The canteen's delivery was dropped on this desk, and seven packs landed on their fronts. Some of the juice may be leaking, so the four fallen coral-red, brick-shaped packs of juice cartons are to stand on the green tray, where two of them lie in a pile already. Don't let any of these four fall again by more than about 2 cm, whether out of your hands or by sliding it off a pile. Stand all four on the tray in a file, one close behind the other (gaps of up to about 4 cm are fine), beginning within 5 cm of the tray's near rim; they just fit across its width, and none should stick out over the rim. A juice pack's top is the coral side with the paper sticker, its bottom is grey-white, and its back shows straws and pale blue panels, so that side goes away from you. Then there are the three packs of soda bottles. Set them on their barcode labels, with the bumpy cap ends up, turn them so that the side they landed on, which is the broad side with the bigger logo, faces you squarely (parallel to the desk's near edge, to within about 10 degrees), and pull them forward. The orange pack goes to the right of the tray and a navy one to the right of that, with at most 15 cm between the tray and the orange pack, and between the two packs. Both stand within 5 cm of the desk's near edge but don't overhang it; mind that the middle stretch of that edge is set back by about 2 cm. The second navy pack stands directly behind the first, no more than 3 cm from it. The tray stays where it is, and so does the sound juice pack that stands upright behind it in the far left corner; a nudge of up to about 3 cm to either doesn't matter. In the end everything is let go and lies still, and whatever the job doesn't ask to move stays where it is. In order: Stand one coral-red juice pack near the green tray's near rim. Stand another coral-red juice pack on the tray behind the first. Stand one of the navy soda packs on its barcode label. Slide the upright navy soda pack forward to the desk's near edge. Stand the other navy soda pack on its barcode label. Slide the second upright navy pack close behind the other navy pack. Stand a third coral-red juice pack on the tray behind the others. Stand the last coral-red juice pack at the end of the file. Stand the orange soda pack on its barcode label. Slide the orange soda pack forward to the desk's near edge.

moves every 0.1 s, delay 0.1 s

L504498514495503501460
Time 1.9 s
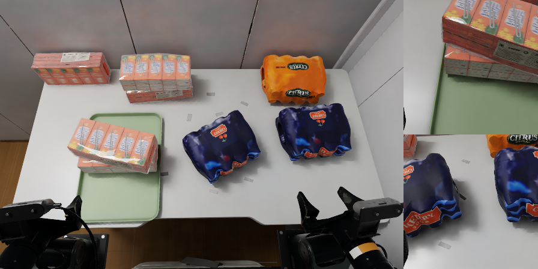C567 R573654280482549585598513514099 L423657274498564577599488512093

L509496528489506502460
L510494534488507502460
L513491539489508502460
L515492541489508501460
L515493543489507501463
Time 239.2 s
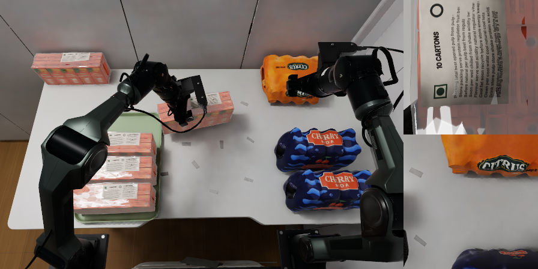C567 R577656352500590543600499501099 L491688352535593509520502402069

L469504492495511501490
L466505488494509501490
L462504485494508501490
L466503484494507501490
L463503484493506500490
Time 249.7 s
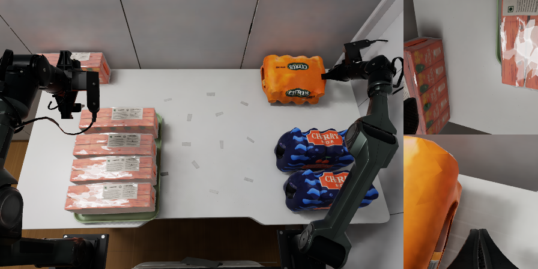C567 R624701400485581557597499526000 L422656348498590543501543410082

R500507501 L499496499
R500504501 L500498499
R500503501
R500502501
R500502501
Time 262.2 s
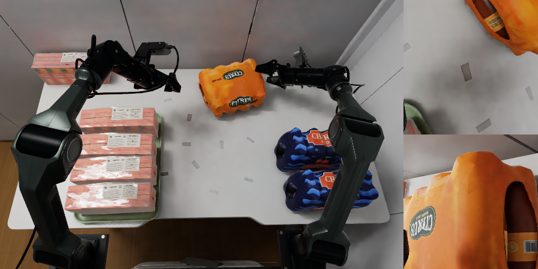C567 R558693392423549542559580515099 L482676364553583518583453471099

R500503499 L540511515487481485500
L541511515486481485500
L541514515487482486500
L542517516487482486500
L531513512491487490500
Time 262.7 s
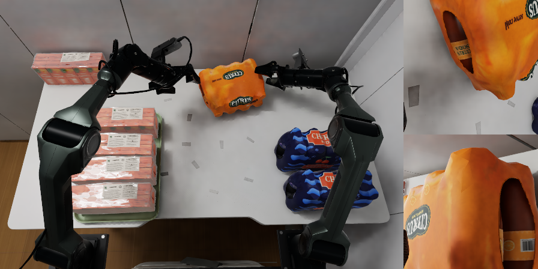C567 R557694391423549541558580514099 L498681370563575518577436502099

L527516511493489491500
L524517511494491493500
L524518511495492493500
L521518509496493494500
L516513507497495496500
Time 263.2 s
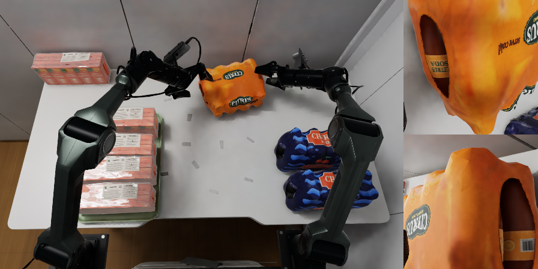C567 R557694391423549541558580514099 L507688373567571520570430517099

L512511506499497497500
L509510506499498498500
L507510505
L506510504
L506510503
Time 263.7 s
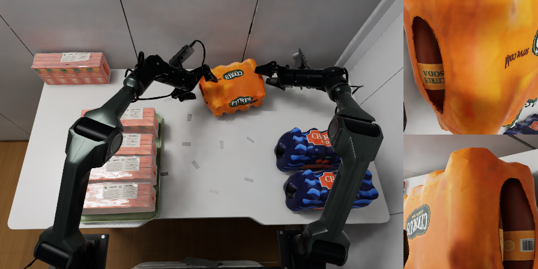C567 R557694391423549541558580514099 L510692374568571520568429519099

L506510504
L507510504
L505507503
L504504503
L503502503
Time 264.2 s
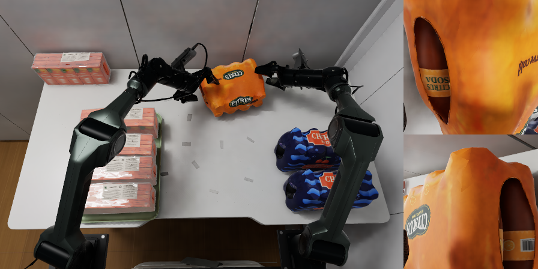C567 R557694391423549541558580514099 L512695375568571520568430519099

L502501503
L502502502
L502502502
L502502502
hold
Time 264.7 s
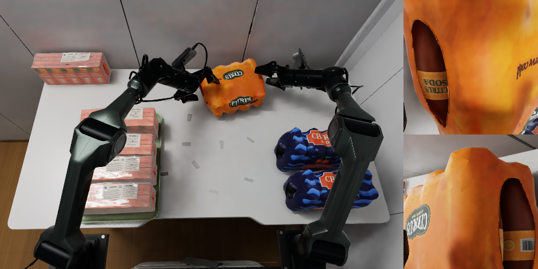C567 R557694391423549541558580514099 L512695375568570520567429520099

hold
hold
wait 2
R492499499 L506498502501499500500
R485498498 L512498503
R482498497500499500500 L515498503
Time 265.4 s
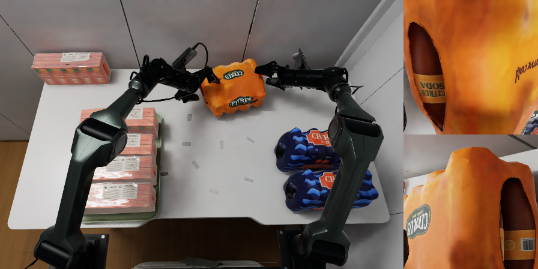C567 R556694391423549542558580514099 L515694376569569522566428519099

R481498497 L513500502
R484499497 L510502501
R487500498 L509503501
R489500498 L511502501
R488500497 L514502501
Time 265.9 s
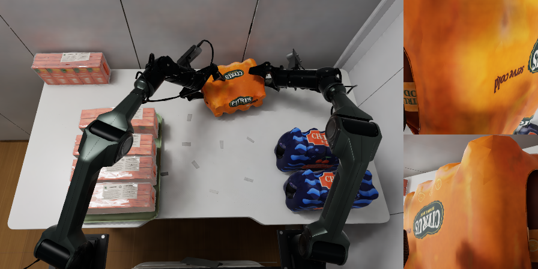C567 R552693390424549542559580514099 L517694378568570521567429521099

R485500496 L516502501
R483500496 L516502501
R483500496500497501500 L515502500
R483500495499496501500 L515501498
R483500495499496502500 L514501498
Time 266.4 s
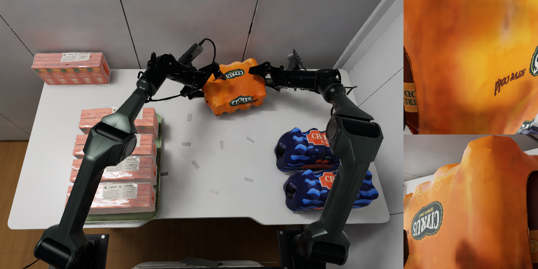C567 R552693390425550544560579513099 L518694379567571520568430522099

R483500495499496502500 L514501498
R483500495499496502500 L514501498
R483500495499496502500 L514501498
R483500495499496502500 L514501498
R484500495499496501500 L514501498502500498500
R475499488497492504500 L520494494503500495500
R466498481495488507500 L526486490503500493500
R458497475493484509500 L531480486504500491500
R450497468491480512500 L537474482504501489500
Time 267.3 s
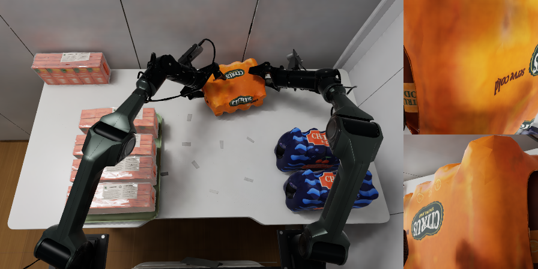C567 R552693390425550543560579514099 L517694379568570522567429521100

R450499463487482511500 L536480471500504491500
R450501458483484509500 L534487460496507493500
R448501453479486507500 L531488454495508494500
R446502448476487506500 L529489450494509494500
R445503446474488506500 L527488450495510495500
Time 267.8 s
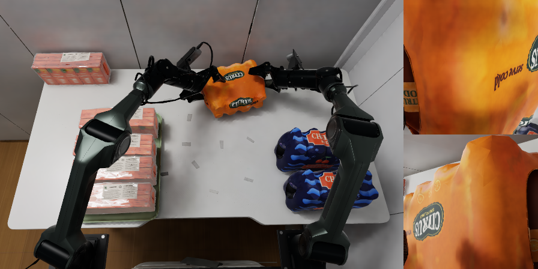C567 R551693386425554538560579506100 L517694373570569521566427520100

R447502452478487507500 L529488458496508495500
R446502452478488507500 L527488459496509495500
R445503450477488506500 L526488457496509495500
R444503447474489506500 L524488453496510495500
R446502451477488507500 L526488459496508495500
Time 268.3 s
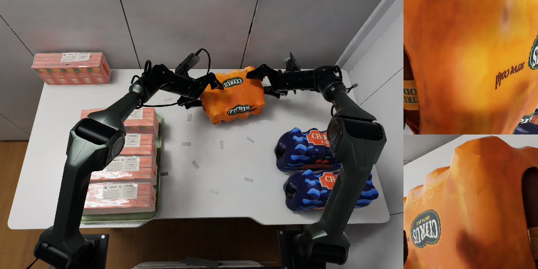C567 R550694381428561533563577494100 L515694367570569518566427518100

R446502450476489507500 L525488459495508495500
R446502448474490507500 L523488458495509495500
R447502451477489508500 L524488460496509495500
R445502441477491509500 L521488452495510495500
R446501445480490510500 L522488457495509495500
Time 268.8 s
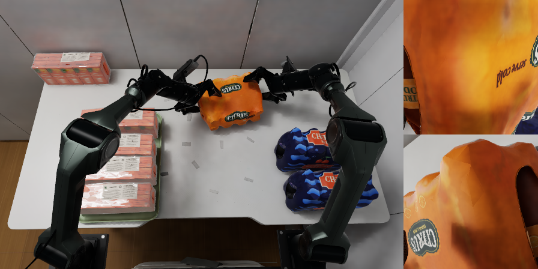C567 R548694376431567528565574483100 L513694361571569516567428516100

R444500437478492510500 L518488448495511494500
R447500445480491510500 L521487455495510494500
R445498438482490511500 L519487449495511494500
R448498446484489511500 L522486456495510494500
R446496439486488512500 L520487449494511494500
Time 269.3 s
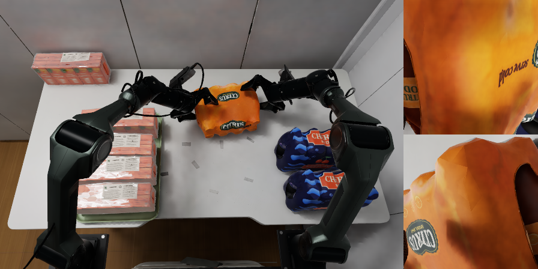C567 R545695366432569524565572477100 L510695354571569512568428513100

R449497447486488512500 L522486456494510494500
R450495451487489512500 L523486458494510494500
R449494443487482512500 L521485452494511493500
R450494446487482512500 L522485454494510493500
R449493436488476512500 L519486447493511493500
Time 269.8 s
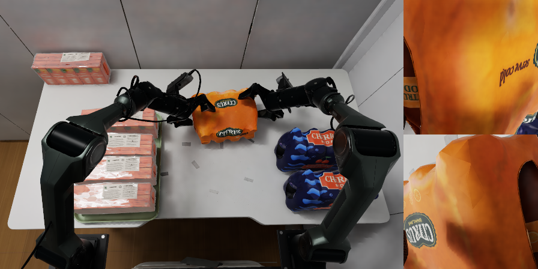C567 R543695358431569521566572480100 L507695348571569510569428511100

R451493443487479512500 L522485454494511493500
R453492445487480512500 L523485456494511493500
R451494439486486507500 L520487450493511497500
R453494443486488507500 L521487452493511497500
R451495437485491504500 L519489444492512501500
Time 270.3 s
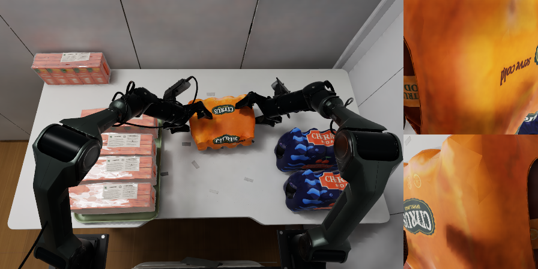C567 R539695349431571514570570487100 L505695342570571508570429509100

R451495432486489504500 L517489438493513502500
R454494440487489505500 L519489443492512500500
R456493437487486506500 L518489440492512499500
R460492449488488507500 L521487449492510496500
R461491443489484508500 L520487446492511495500
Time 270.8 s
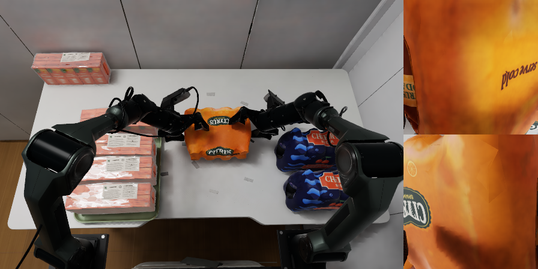C567 R535696337435576508575565490100 L501696332565576504576435505100

R462490437491480509500 L518486445492512494500
R464490445491482509500 L520486450492511494500
R467489455490486510500 L523485457492509493500
R481494475493493506500 L516490474495506496500
R493499487497496502500 L507494486498504498500
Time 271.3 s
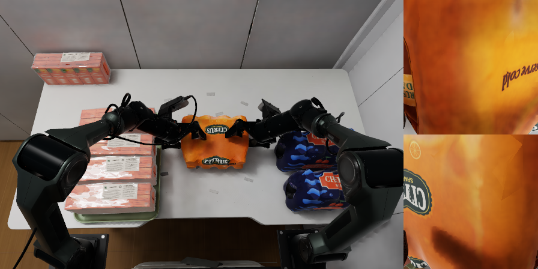C567 R533696329436576502576564498100 L500697327564577501577436503100

R495500490497497501500 L506495489498503498500
R503500493498498500500 L497497493499502499500
R510501495499499500500 L490498497501502500500
R514502497500499499500 L487499499501501501500
R514502492 L487499494
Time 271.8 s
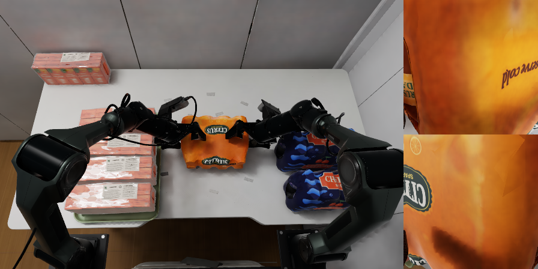C567 R533696328435576501576565499100 L499696327564577502577436500100

R513502489500499500500 L489500490499498500500
R513502489 L491501486
R512502491 L491502488
R511502494 L491503488498498501500
R510502494 L491503489498497501500
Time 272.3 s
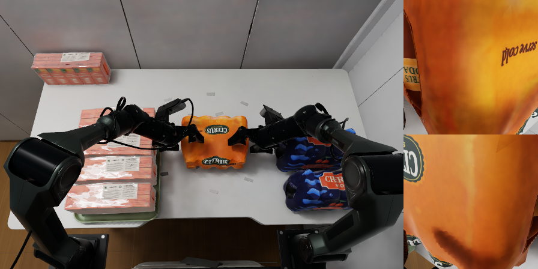C567 R535696322435576499576565501100 L498695324565576502576435500100

R510501495500501500500 L490504489498497502500
R510501495 L490504489498497502500
R510501498 L490505491498497502500
R509502500 L490505493498498502500
R508502502 L490505495498498502500
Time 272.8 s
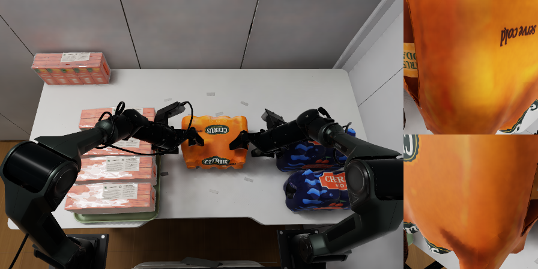C567 R536696320435576498576565502100 L498695322565576504576435501100

R508501503 L490505495498498502500
R508501503 L490505495498499502500
R508501503 L490505496498499502500
R506501502 L491505497498499502500
R504501501 L491505497498498502500
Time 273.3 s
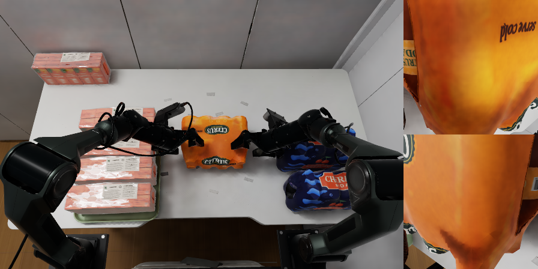C567 R537696320435576500576565501100 L498695321565576504576435501100

R502501500 L491505497498498502500
L491505497498498502500
L491505498498498502500
L491505498498498502500
R497501501 L493506501498498502500
R493502503 L495507503498499502500
R488502503 L501506503498498501500
R485502503 L505506503
R487501504 L505505502
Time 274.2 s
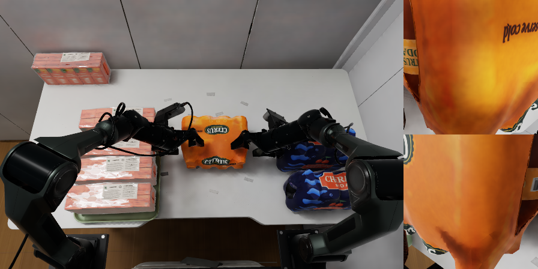C567 R536696320435576499576565502100 L498696322565576504576435503100

R488500504 L507502502
R489499505 L510500500
R488499505 L512498499
R488498506 L511498498
R488498506 L511498498
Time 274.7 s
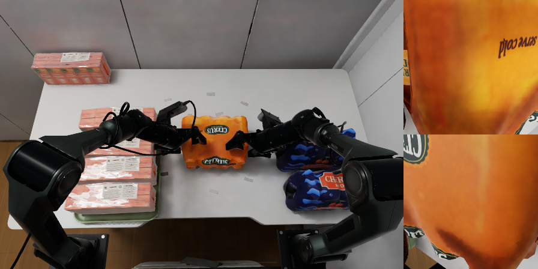C567 R532696320435576499576565501100 L500696323564577506577436506100

R488497506 L513498498
R488497505 L512498498
R489497505 L511497498500503499500
R489497505 L511497497500503499500
R489496504 L511497497500503499500
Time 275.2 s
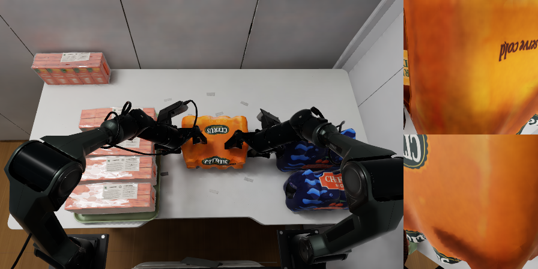C567 R532696320436577499577564498100 L500696323563578506578437507100

R489497504 L511497497500503499500
R489496505 L511497497500503499500
R489496505 L511497497500503498500
R489496504 L511497497500503498500
R482490500501497506500 L518488493500505495500
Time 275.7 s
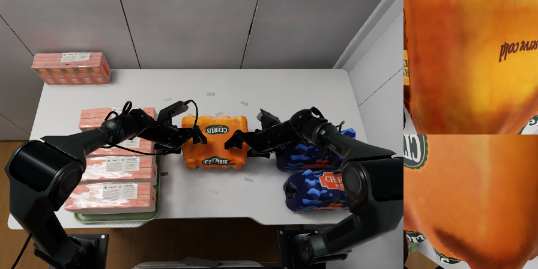C567 R532696320436577499577564498100 L500696323562578506578438507100

R475483495499495510500 L525479489499506491500
R469477491498493513500 L532470485499508488500
R462471487497492517500 L538462481498509484500
R463472487497493516500 L537463482498509485500
R464473488497493515500 L536465482499509486500
R464473488497493514500 L537465482499509487500
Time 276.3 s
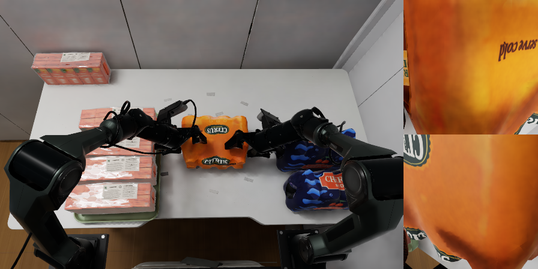C567 R532696320435576499576565500100 L500696323564577505576436507100

R464474488497493514500 L537465482499508488500
R464474488497493514500 L537465482499508488500
R464474488497493514500 L536466482499508488500
R464474488497493514500 L537465482499508488500
R464474488497493513500 L537466482499508488500
R466476489496493513500 L534468480498508488500
R467479489496494513500 L531471479496508488500
R467471493497494515500 L532463487497503488500
R466463497498494517500 L532455495498499487500
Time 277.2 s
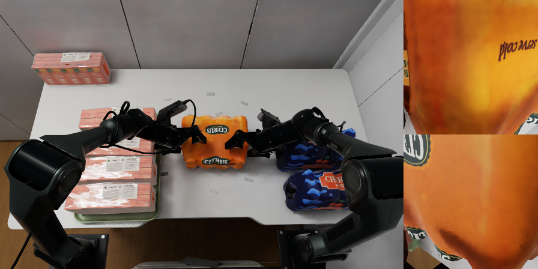C567 R532695320434575498575566499100 L500696323564576505576435508100

R467455502499494520500 L532449502497492488500
R467447507500494522500 L531443509498486488500
R467444511506493521500 L531438513500488488500
R468444512512494519500 L533435514502494488500
R467447512518493516500 L534437515502499488500
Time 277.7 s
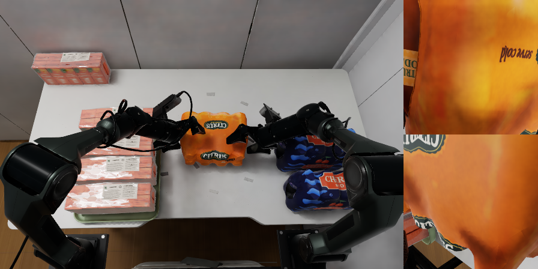C567 R532689323428569498569572500100 L499691330562577516573436523100

R466448512521493515500 L535437516502501488500
R466453509520490513500 L535442512499503487500
R467460505518487511500 L536448506495504486500
R468465502516485510500 L537453500491505485500
R469468500516484509500 L538457496489506485500
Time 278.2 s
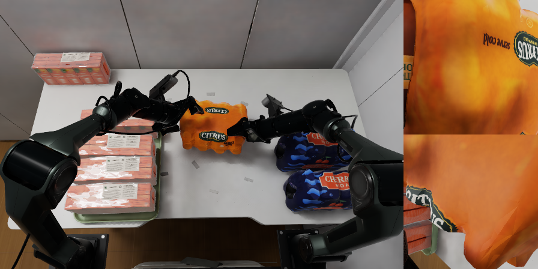C567 R531683328426566507566573518100 L498684342564575519570434526100

R469469501516483508500 L538458496488506485500
R470471503516482507500 L538460496487506485500
R470472504516481506500 L538461496487506485500
R470474504516480505500 L538463495486506485500
R468476509514482505500 L537465497488505483500
